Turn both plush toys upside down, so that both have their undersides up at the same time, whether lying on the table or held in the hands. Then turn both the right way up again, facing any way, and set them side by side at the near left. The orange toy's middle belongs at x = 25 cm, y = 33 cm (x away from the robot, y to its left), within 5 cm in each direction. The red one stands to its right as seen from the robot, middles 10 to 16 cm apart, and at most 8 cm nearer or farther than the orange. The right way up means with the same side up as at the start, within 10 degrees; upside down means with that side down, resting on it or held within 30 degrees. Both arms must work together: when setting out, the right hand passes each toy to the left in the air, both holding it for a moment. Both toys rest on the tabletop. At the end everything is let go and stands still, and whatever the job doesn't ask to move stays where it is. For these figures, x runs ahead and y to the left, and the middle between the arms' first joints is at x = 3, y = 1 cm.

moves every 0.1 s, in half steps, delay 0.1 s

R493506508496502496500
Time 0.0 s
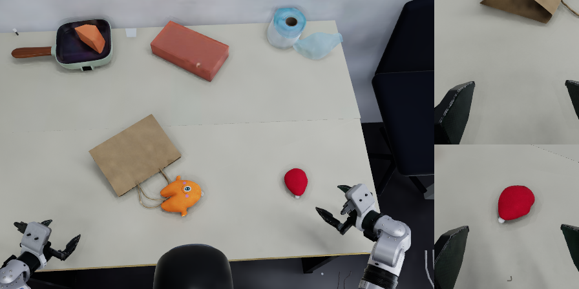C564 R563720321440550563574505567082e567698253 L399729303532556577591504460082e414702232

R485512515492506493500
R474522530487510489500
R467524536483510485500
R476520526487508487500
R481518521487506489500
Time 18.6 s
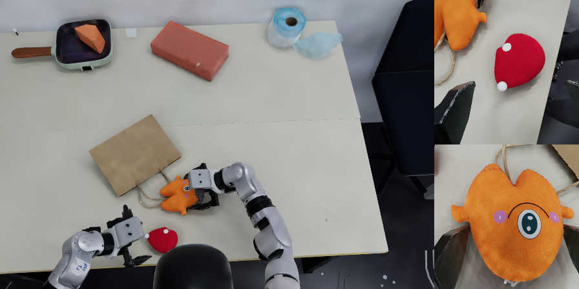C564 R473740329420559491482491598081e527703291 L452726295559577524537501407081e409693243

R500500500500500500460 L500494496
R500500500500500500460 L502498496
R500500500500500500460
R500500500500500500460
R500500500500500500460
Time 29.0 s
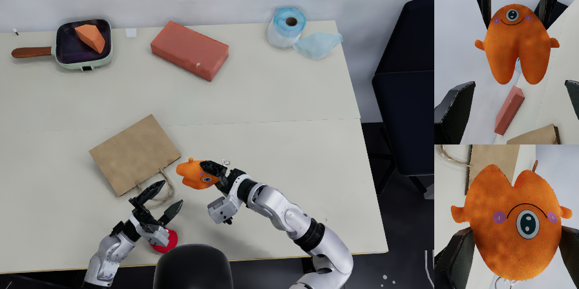C564 R488698329426543552462410521067e556697279 L470703319571488570540588474081e425716245

hold
L511500515500498500500
L522502530498496500500
L527504538
L526510534494496502500
L522510526
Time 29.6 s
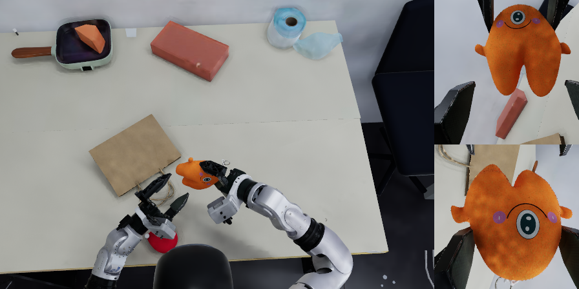C564 R488697329426543552462410521067e556697279 L475701324570487571542587475081e427718249

L517508521
L511508515
L511506513
L511504513
L513502513
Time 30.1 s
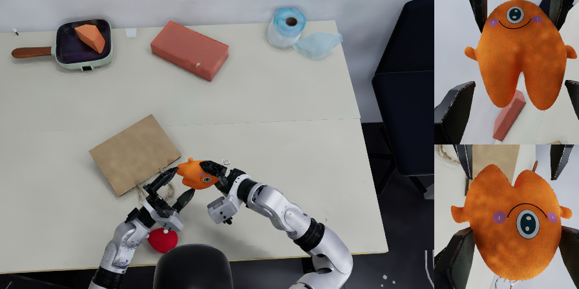C564 R488697329426543552462410521067e556697279 L478702327569488571542587474081e430718253

L511504513
L509502513
L505502508500500500460
L504502504500500500460
L500500502500500500460
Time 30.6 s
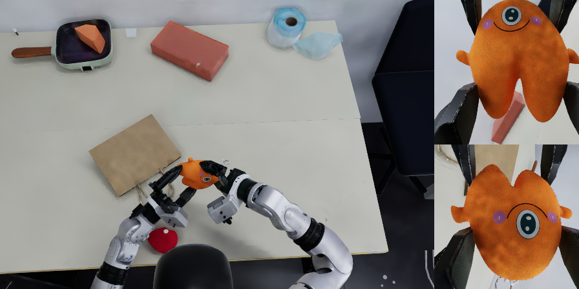C564 R488697329426543552462410521067e556697279 L480702329570489571542587473070e431719255

L500500502500498500460
L500500502500498500460
hold
hold
hold
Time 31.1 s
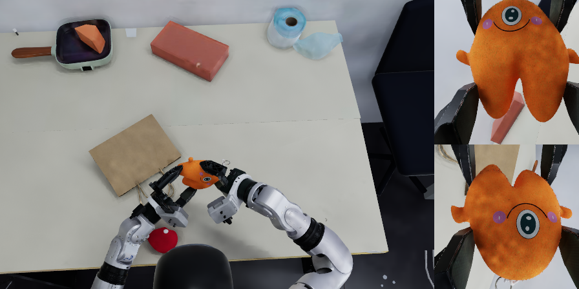C564 R488697329426543552462410521067e556697279 L480702329569489571542587473070e431719255

hold
R500500500500500500515
R500500500500500500515
R500500500500500500512
L502498498
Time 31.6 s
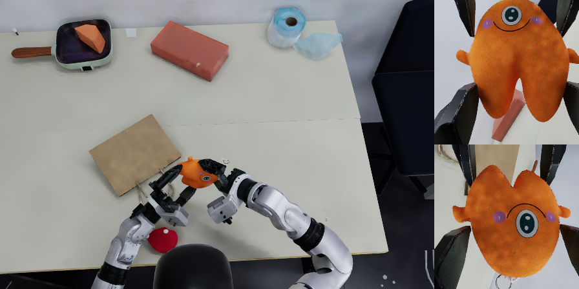C564 R488697329426543552462410521080e556697279 L479702330568489572542587474070e431719255

hold
hold
hold
R513494489
R527486480
